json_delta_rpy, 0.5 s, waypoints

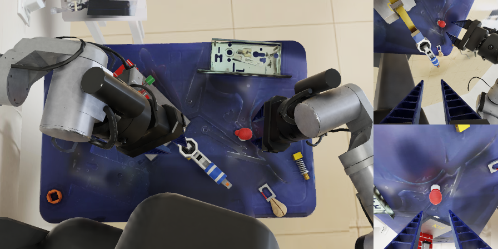R 362 -105 92, -5 28 -96, -98 -20 -1, 47. L 243 50 335, 3 -45 -89, 56 -73 38, 32. Camera 138 -1 1166, 18 5 -98, 28 -96 0

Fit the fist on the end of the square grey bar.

{"right": {"position": {"x": -2.9, "y": 16.3, "z": -53.3}, "rotation": {"roll": -0.3, "pitch": 0.7, "yaw": 2.9}}, "left": {"position": {"x": -0.9, "y": -1.2, "z": 1.0}, "rotation": {"roll": -0.3, "pitch": 0.0, "yaw": -0.2}}}
